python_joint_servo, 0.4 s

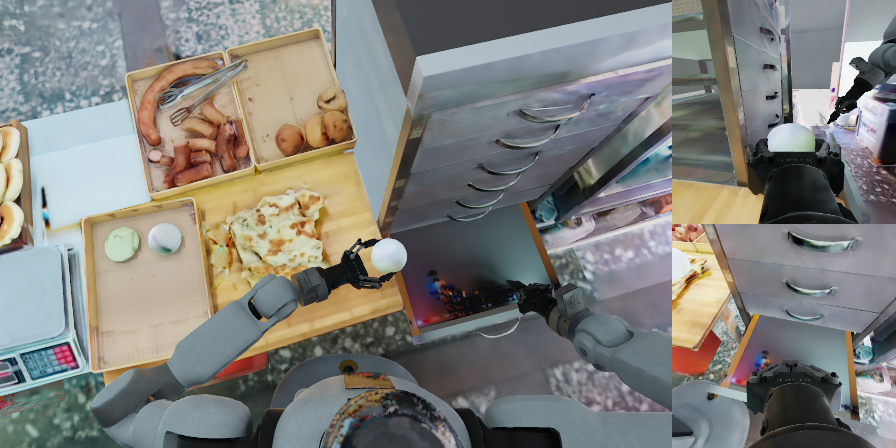R joints -74 -20 -22 120 77 8 1, 318 -383 76, 55 27 -79, 44 -90 0, 0. L joints 65 -47 12 -114 -28 8 17, 368 -87 153, 38 -90 -22, -92 -39 -2, 77. Camera 91 46 1241, 31 0 -95, -1 -100 0
right.servo_j([-1.298, -0.344, -0.375, 2.094, 1.341, 0.136, 0.021])
right.gripper.move(0.000)
left.servo_j([1.134, -0.816, 0.215, -1.992, -0.490, 0.134, 0.304])
left.gripper.move(0.077)

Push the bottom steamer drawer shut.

right.servo_j([-1.348, -0.302, -0.464, 1.966, 1.275, 0.247, -0.024])
left.servo_j([1.235, -0.674, 0.071, -2.027, -0.589, 0.076, 0.359])
left.gripper.move(0.076)
